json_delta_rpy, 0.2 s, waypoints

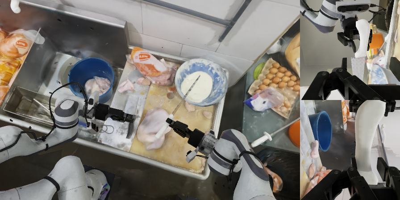R 373 2 524, 29 94 -16, 7 14 99, 38. L 339 167 534, 4 -100 -1, -1 1 -100, 72. Camera 154 30 1518, 29 8 -95, 27 -96 0

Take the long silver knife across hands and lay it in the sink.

{"right": {"position": {"x": 26.1, "y": 11.1, "z": 7.9}, "rotation": {"roll": 4.4, "pitch": -2.6, "yaw": -1.0}, "grip": 0.00}, "left": {"position": {"x": 1.9, "y": -24.5, "z": -0.4}, "rotation": {"roll": -0.7, "pitch": -0.7, "yaw": 0.8}}}
